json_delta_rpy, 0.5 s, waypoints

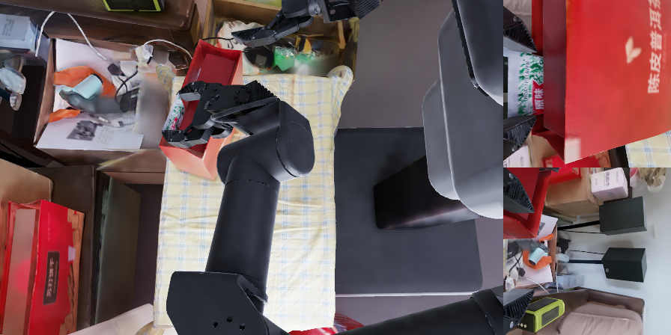R 334 -295 249, 94 1 -33, 1 -100 0, 89. L 441 -94 210, 69 -20 -69, 29 96 1, 77. Camera 285 179 965, 0 -22 -97, -100 -2 0

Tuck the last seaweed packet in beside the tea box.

{"right": {"position": {"x": 0.0, "y": 0.0, "z": -0.1}, "rotation": {"roll": -0.1, "pitch": 0.1, "yaw": 0.0}, "grip": 0.84}, "left": {"position": {"x": -0.6, "y": -0.1, "z": -12.3}, "rotation": {"roll": 0.0, "pitch": 0.1, "yaw": 0.3}, "grip": 0.67}}
